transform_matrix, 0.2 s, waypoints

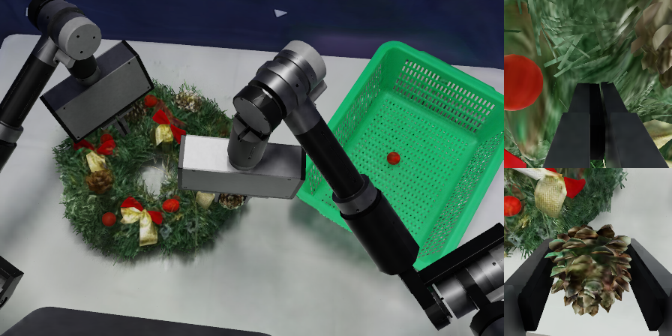R 361 20 162, 3 12 -99, 6 -99 -12, 33. L 489 221 58, -11 -17 -98, 71 -70 5, 0. Camera 76 -42 974, 38 4 -92, 11 -99 0
right matrix: 0.998 0.061 0.031 0.361 0.057 -0.991 0.123 0.020 0.038 -0.121 -0.992 0.162; gripper: 0.033
left matrix: 0.692 0.714 -0.106 0.489 0.694 -0.699 -0.173 0.221 -0.197 0.046 -0.979 0.058; gripper: 0.000

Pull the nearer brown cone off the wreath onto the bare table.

right matrix: 0.998 0.056 0.028 0.361 0.052 -0.991 0.123 0.020 0.035 -0.121 -0.992 0.160; gripper: 0.000
left matrix: 0.693 0.712 -0.112 0.487 0.693 -0.701 -0.169 0.222 -0.199 0.039 -0.979 0.057
